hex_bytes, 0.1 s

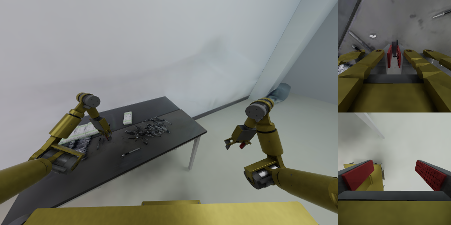R 420 582 362, 1 100 1, 100 -1 2, 83. L -477 589 464, 0 100 -1, 94 0 -33, 11. Base. Camera 637, -1 60 80, 100 2 0

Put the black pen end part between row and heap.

8008008008008008000007FE7C1807800800800EC9800800805
